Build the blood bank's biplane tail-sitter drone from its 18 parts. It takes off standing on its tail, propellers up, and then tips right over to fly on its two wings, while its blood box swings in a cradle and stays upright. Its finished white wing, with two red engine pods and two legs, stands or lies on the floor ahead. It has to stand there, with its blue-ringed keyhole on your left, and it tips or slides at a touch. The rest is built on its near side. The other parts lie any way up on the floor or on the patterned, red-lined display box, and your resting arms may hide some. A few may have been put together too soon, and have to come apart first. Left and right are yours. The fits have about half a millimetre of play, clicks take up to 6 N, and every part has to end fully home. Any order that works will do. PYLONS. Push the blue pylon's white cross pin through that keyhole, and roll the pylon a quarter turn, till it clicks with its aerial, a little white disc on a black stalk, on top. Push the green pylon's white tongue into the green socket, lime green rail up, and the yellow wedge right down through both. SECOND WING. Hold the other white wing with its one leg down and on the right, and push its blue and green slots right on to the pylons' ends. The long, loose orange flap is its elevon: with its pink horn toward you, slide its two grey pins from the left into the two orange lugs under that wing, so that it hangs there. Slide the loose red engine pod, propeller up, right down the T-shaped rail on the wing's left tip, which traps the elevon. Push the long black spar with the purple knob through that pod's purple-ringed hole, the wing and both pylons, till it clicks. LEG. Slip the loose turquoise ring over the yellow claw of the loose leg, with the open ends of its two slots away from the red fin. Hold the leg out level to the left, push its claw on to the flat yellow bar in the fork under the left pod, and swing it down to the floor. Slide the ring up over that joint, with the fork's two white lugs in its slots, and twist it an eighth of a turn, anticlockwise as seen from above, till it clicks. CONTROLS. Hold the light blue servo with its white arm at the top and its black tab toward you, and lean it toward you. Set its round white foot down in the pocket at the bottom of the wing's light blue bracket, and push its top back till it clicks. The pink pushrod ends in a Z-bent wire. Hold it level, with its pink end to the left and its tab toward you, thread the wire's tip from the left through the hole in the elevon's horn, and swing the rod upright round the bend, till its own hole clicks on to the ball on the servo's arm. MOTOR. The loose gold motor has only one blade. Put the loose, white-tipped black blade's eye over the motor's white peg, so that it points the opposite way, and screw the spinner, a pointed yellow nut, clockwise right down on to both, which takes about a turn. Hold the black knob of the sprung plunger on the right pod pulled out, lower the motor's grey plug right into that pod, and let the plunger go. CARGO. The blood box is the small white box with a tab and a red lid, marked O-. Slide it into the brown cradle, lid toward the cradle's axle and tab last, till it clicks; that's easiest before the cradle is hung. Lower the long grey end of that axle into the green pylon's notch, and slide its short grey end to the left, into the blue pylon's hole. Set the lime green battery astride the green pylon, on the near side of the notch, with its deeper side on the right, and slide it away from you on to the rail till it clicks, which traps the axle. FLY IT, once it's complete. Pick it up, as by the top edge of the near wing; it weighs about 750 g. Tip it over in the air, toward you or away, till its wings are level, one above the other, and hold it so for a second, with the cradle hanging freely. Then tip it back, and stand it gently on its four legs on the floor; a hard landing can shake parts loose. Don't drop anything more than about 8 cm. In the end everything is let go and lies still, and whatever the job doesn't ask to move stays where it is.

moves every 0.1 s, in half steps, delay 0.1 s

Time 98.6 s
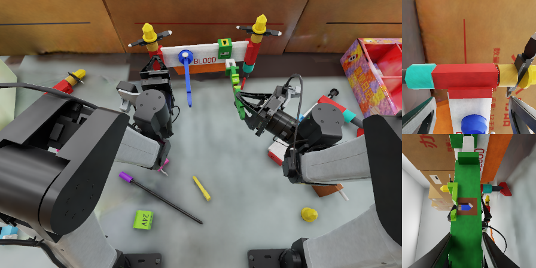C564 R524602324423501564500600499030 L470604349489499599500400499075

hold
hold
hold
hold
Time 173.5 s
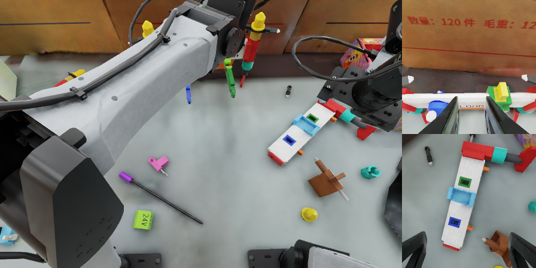C564 R576595310519594529581501442085 L504580358490552585599501512028

R494560515495518497500 L475520490488500506500
R492560511496520495500 L489524492491502506500
R486576512492522494500 L493526493491502506500
R490560510493518495500 L495524494492502504500
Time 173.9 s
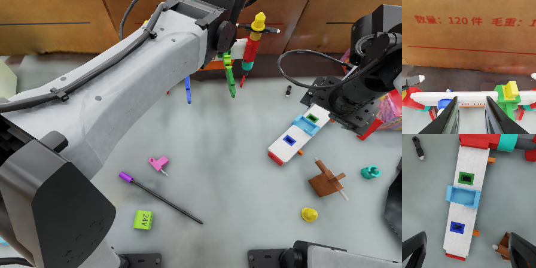C564 R574606313521595523577498436085 L501580357489554583599502512028

R494558505495518494500 L495522494492502504500
R496552502496518492500 L493518495495500504500
R493556500493518493500 L494512498
R491556499493516493500 L496506499
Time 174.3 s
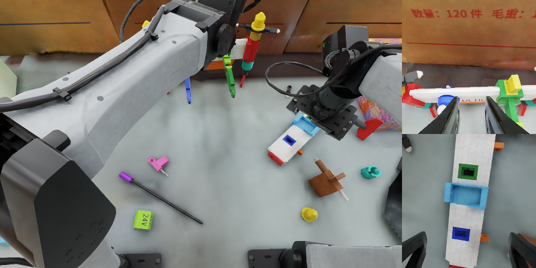C564 R571616314523596517572495431085 L501582356489556582599504511028

R495544497495514494500
R499534494497512493500
R500528493497510493500
R500524493496510492500
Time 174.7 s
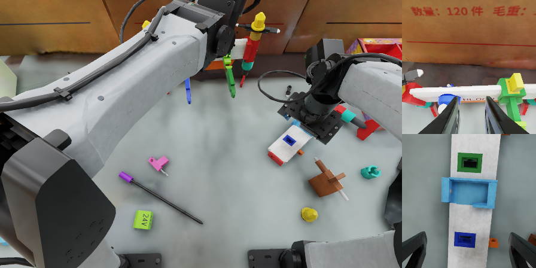C564 R570622314525596514569493428085 L501583356489557582599504511028

R500524493495508494500
R501522491495508494500
R501522488495506494500
R499522487495506494500
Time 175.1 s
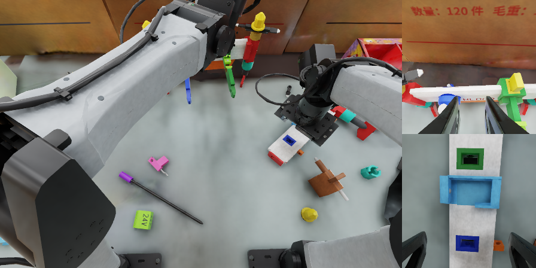C564 R569625314526596513567492426085 L501583356489557582599504511028

R501518488495504494500
R504514491495504494500
R506508492495504494500
R505506489493502495500
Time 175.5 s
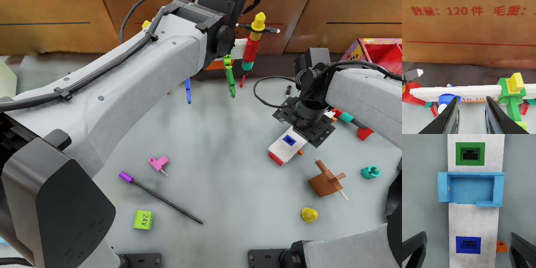C564 R568627314527596513566491425085 L501583356489557582599504511028

R504506491493502495500
R504504491493502495500
R504504491495502497500
R503502495
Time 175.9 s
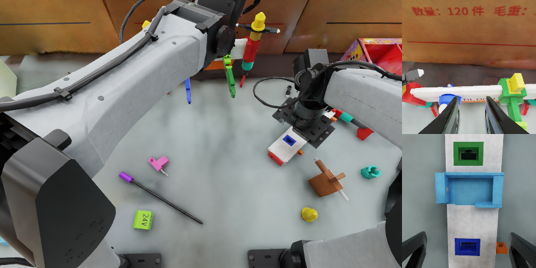C564 R569628313528595512565490425085 L500583356488557582599504511028

R502500497
R501500496
hold
hold
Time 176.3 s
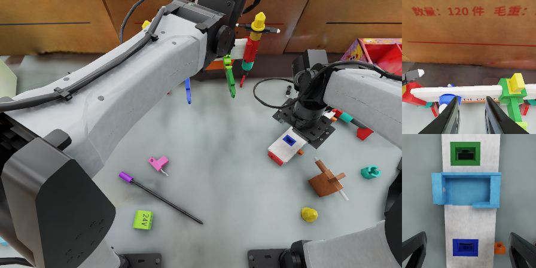C564 R569628313529595511564489424085 L500583356488557582599504511028

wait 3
R506512502
R510522502
R513530502
R510528502
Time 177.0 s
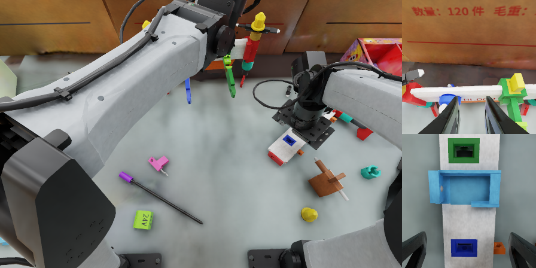C564 R569629312529595509564488424085 L500583356488557582599504511028

R511522505
R511518508
R510520507
R511522505
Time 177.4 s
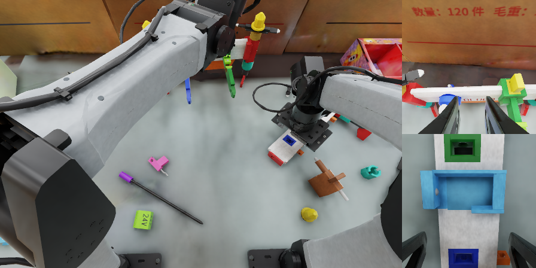C564 R570633313529595509564488424085 L500583356488557582599504511028

R509522504
R509520504
R508514503502500501476
R508510503502500501476
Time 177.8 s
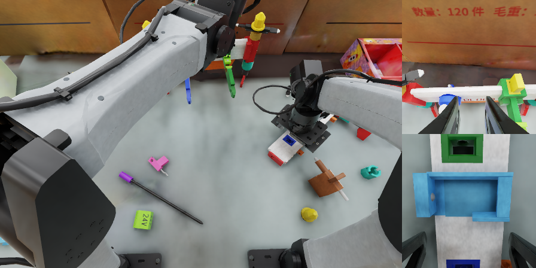C564 R571635313529595509564488424080 L500583356488557582599504511028

R506506502500500500487
R506506502
R506506502
R506506502
R504506501500498500460
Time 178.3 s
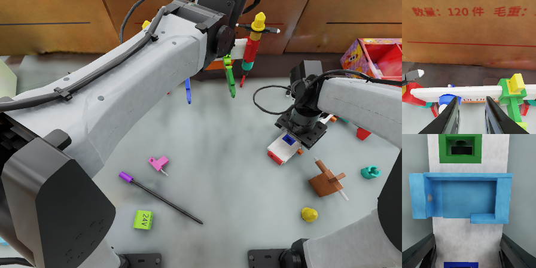C564 R571636313529595509564488424062 L500583356488557582599504511028

R504506501500498500460
R504506501500498500460
R504506501
R503506500
